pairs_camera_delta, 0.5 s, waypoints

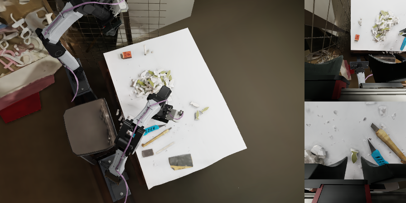R 36 74 1424, 26 38 89, -34 89 -28, 47. L -203 -371 1240, 45 8 89, 37 89 -26, 87. Camera 1405, 0 -29 -96

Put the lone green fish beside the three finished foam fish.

R: position x=+1 y=+1 z=+0 grip=-39
